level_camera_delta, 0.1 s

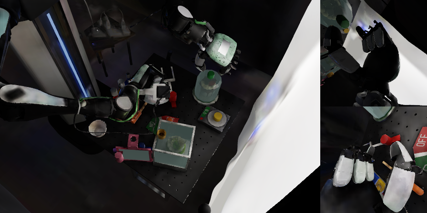R 16 817 534, 43 90 5, 3 5 -100, 47, tips 41 110 69, 45 37 76, 24 75 5, 38 75 -8, 53 71 -22. L 189 738 575, -9 97 -24, 94 0 -34, 45, tips 20 -108 77, 22 -38 79, 16 -73 12, 32 -74 0, 49 -73 -10. Camera 902, 0 87 50, 100 0 0

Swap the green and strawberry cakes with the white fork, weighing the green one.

R510508507499494498506t500500500i500500500 L500500500500500500506t500500500i500500500
